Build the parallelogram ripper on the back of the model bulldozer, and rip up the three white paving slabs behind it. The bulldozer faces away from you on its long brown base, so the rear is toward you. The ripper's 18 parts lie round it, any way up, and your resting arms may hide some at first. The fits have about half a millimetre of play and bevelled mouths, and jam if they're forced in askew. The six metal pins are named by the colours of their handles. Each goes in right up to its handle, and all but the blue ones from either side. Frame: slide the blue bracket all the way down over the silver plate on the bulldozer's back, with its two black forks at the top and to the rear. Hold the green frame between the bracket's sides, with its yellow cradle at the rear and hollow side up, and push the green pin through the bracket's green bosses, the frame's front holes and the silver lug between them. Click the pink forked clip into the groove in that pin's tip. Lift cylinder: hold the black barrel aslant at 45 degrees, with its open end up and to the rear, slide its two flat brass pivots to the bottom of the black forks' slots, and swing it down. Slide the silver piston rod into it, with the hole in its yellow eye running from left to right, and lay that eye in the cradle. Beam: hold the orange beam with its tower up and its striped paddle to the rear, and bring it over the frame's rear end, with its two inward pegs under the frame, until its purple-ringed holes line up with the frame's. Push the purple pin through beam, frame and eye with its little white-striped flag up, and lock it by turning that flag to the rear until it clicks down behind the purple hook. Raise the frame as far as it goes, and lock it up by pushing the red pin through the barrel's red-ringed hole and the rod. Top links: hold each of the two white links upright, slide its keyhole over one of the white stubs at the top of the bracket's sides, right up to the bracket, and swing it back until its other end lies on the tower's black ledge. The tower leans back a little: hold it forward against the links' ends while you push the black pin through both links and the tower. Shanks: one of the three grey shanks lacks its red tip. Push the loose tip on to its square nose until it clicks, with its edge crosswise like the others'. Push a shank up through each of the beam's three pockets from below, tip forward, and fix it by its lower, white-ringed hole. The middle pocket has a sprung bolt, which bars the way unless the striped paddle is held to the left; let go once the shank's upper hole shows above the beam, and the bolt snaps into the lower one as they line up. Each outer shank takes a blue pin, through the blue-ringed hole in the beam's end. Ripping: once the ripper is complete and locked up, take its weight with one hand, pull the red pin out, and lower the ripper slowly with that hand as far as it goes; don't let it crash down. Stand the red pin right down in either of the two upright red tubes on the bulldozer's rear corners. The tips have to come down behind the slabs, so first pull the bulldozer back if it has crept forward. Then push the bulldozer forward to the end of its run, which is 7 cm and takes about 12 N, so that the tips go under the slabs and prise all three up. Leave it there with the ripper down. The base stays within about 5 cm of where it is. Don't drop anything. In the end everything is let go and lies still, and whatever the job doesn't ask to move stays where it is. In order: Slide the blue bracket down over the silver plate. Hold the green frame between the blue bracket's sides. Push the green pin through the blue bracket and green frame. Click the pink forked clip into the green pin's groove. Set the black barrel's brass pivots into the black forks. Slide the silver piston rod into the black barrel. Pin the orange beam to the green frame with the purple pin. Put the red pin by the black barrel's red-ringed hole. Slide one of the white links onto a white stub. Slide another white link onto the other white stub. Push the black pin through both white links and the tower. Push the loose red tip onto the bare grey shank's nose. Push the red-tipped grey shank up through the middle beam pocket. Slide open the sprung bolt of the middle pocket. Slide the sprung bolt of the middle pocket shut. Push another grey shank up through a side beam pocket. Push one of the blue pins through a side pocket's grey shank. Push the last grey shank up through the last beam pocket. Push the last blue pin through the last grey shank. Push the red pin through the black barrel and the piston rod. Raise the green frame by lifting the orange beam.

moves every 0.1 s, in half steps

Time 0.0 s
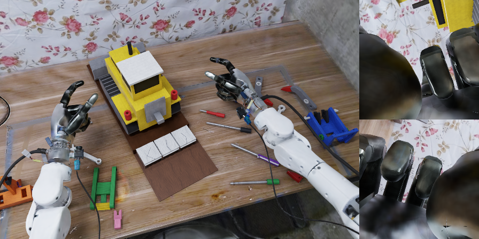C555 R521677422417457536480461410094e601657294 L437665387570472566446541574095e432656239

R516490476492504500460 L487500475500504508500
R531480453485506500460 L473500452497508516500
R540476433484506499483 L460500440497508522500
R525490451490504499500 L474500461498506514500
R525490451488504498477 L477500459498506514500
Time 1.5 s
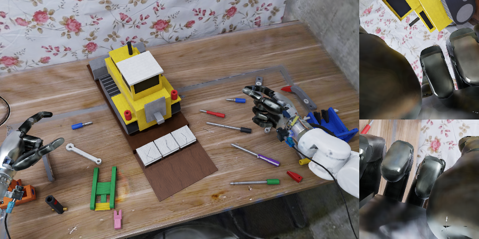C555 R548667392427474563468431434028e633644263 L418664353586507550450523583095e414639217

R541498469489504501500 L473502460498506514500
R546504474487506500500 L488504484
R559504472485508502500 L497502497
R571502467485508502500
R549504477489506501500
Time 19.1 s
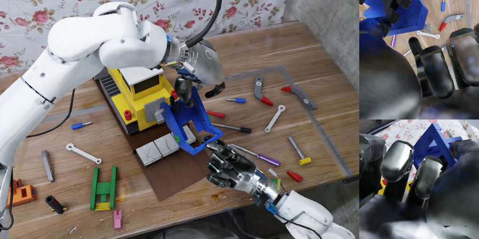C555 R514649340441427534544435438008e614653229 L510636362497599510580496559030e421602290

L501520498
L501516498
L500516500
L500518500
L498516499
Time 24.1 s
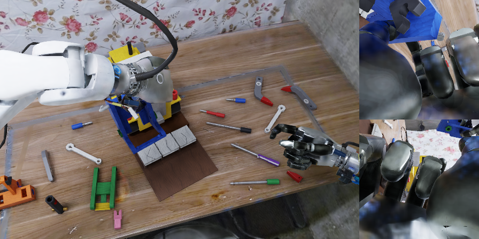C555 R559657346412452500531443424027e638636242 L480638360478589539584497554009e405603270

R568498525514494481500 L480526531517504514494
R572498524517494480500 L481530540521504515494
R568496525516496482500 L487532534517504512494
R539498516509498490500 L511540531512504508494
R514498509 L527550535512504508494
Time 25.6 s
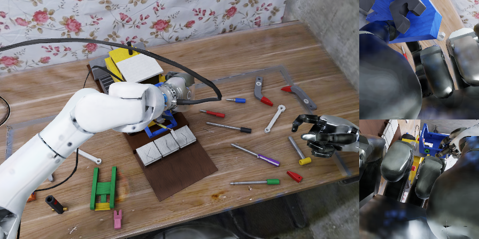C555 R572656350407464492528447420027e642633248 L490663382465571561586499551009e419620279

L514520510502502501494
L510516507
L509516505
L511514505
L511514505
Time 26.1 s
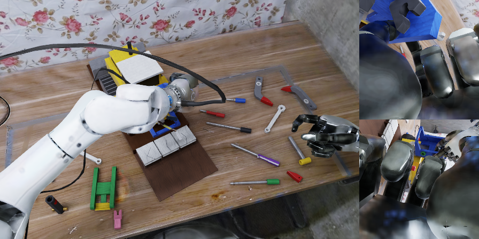C555 R572656350407464492528447420027e642633248 L493666384465571562587499550009e421622280

L511514505502500501494
L507510504
L504508499
L501504498
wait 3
L496504505497500501494
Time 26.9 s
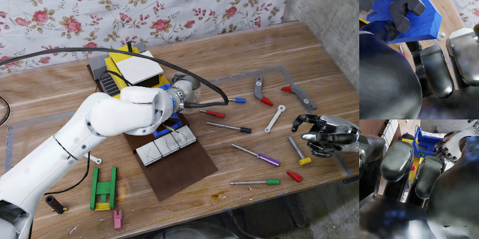C555 R572656350407464492528447420027e642633248 L494667385465570562587499550009e422623281

L495504511
L491504514
L495500509
hold
hold
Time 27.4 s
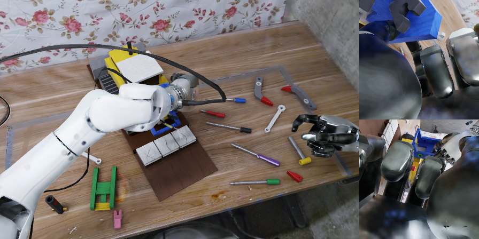C555 R572656350407464492528447420027e642633248 L493668386465571562587500550009e422622281

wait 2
L499506502
L500512500
L498514499500496500494
L499516496497494501494
L499518496
L499520496499500502494
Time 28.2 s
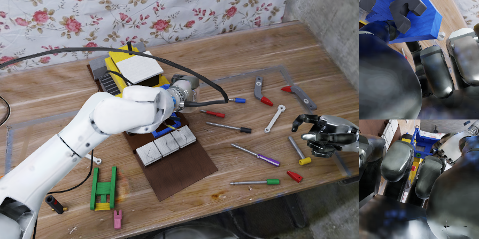C555 R572656350407464492528447420027e642633248 L493670386463570561586500552008e423623282

L503522499499504502494
L502522501
L502518501
L503516499
L500500500
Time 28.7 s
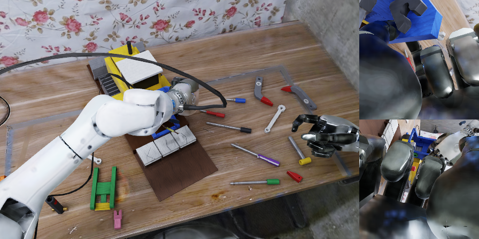C555 R572656350407464492528447420027e642633248 L493673387463570562586501551008e423624281

L500500500
hold
hold
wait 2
L499502497501500498494
L497504497
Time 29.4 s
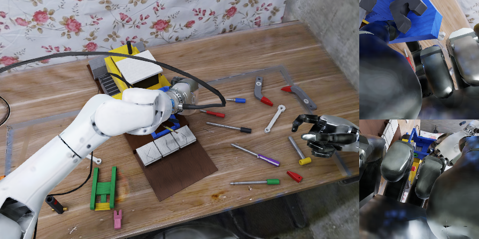C555 R572656350407464492528447420027e642633248 L493673387464570561586500550008e423624281

L499504497
L499502497
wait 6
L499504502500498500494
L501508504500494500494
L501512504
L499518497
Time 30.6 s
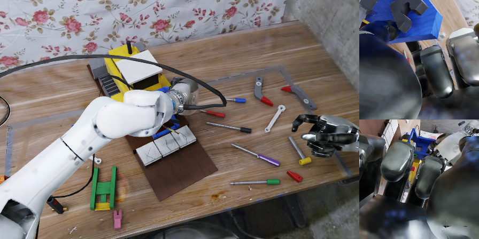C555 R572656350407464492528447420027e642633248 L492673388462570561585500552008e424625281

L500500500
L500500500500500500494
hold
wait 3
L499502504
L498502506498500499494
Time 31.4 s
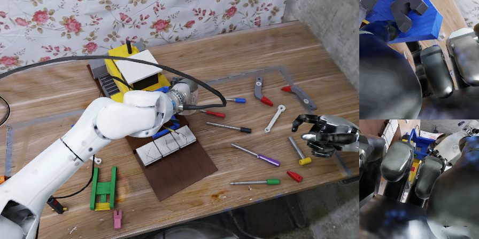C555 R572656350407464492528447420027e642633248 L492674388462570561585500553008e424625281

L498502506
hold
hold
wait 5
L501506498500502500494
L499508496500506500494
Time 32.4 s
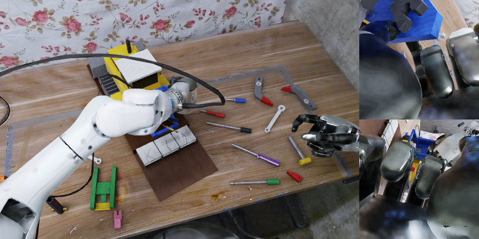C555 R572656350407464492528447420027e642633248 L492674389463570561585499552008e424624281

L499514496500504500494
L500518494497498501494
L502520494495494503494
L500500500500500500494
L500500500500500500494
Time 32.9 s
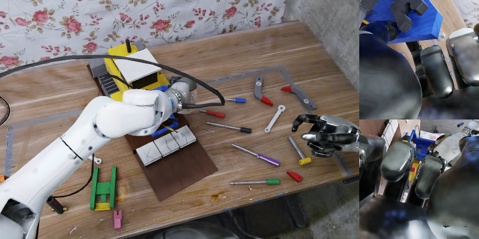C555 R572656350407464492528447420027e642633248 L492674389463569562585499552008e424625281

L501500498
hold
L502500501
L503500503
hold
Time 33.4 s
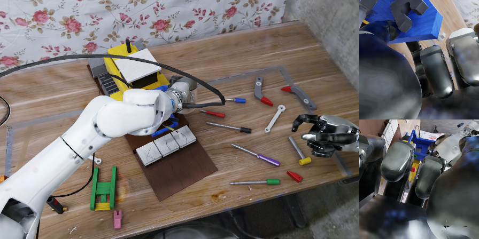C555 R572656350407464492528447420027e642633248 L492674389462569561585500553008e424625281

hold
hold
hold
L500502500499504497494
L498502499497506497494
hold
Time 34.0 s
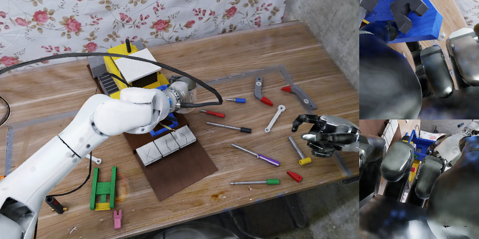C555 R572656350407464492528447420027e642633248 L492674389464570562586499551008e423624281

hold
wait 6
L498504499
L499508497
L497512497
L500500500
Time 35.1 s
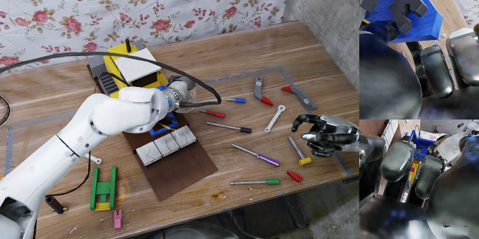C555 R572656350407464492528447420027e642633248 L491674389465570562586499550008e423624281

L500500500
hold
hold
hold
L500502500500500500514
L500502500500500500507
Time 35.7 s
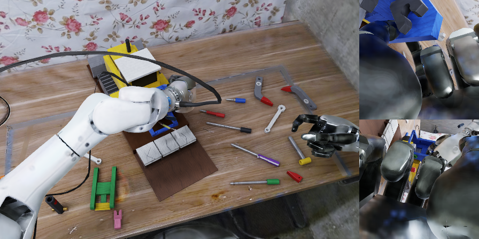C555 R572656350407464492528447420027e642633248 L491674389465571561586499551011e423623281

hold
L502496501
L502496501
L502496501
L501496503503500499508
L499494504503500499508
L497494501500500500513
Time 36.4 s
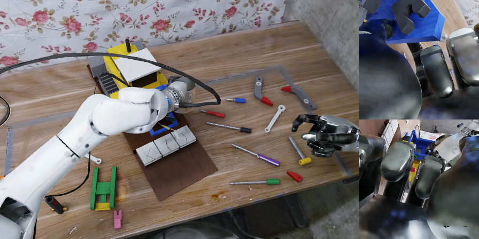C555 R572656350407464492528447420028e642633248 L491674389465570562586499551019e423624281

L497494503500500500510
L497494503500500500506
L499496504
L499496502
hold
hold
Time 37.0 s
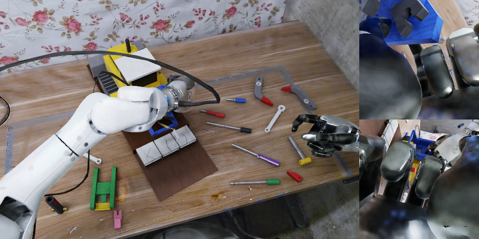C555 R572656350407464492528447420028e642633248 L491673390464571561586499551027e423623281

hold
hold
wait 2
L507480483
L514460467499500497500
L495436455489500488488
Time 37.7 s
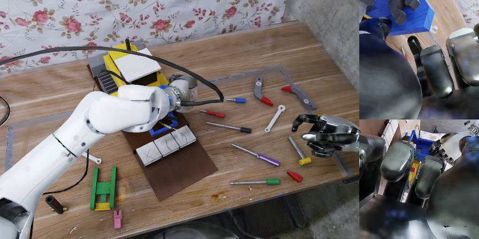C555 R572656350407464492528447420028e642633248 L493669385467573559586498550025e421622281

L469424451481496481488
L445412462479492479478
L445414466478492476484
L453436477484488472500
L459452490490482470500
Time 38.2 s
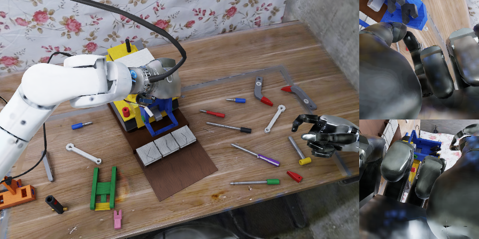C555 R572656350407464492528447420028e642633248 L484651375483589543582489557000e413614275

L477476493494480467500
L490488497498482466500
L502500501500480466500
L504506501502480467500
L510512503502478467500
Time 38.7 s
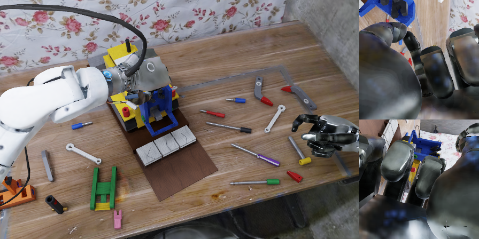C555 R572656350407464492528447420028e642633248 L483647376503591542564466569000e409620265

L507516504501476469500
L508516502499476470500
L504514501497476470500
L500510500494474471500
L496510499489472474500
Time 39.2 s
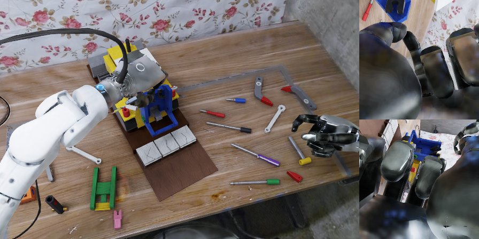C555 R572656350407464492528447420028e642633248 L483648378517589543536454581000e410630256

L495508496484474476500
L495504496484474476500
L489500496484472478500
L487500494479474479500
L487498496476474482500
